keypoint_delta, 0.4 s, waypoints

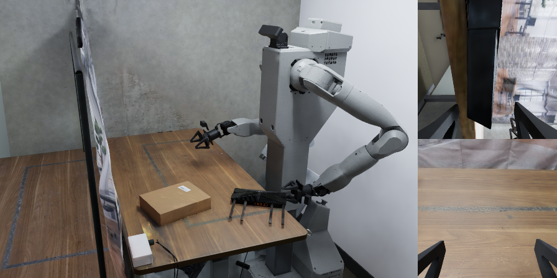R -81 751 1977, -88 34 -32, -35 -2 94, 89. L 368 891 1650, -96 -3 -28, 3 -100 0, 55. Camera 908, 0 34 94, 100 0 0

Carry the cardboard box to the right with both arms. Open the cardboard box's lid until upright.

R498499502 L546475508495499516499508508
